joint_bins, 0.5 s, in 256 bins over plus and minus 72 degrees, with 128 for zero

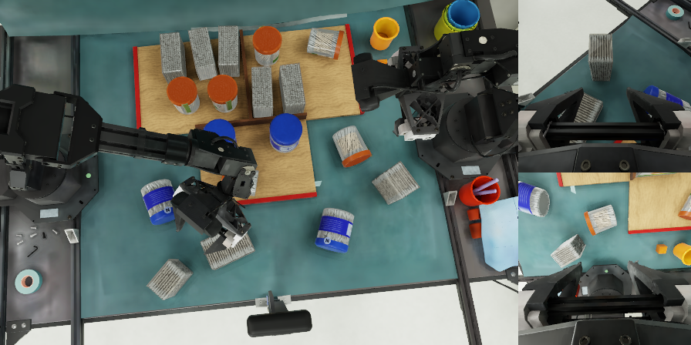R joints -1 -31 32 0 86 0, 6 -258 229, 1 6 -100, 100 -2 0, 66. L joints -8 25 4 -37 96 134, -174 141 117, -52 56 -64, 71 70 3, 66. Camera -236 12 930, 21 -1 -98, -10 -99 -1

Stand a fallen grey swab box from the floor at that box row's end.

128 128 128 128 128 128 255 126 133 133 122 127 132 253
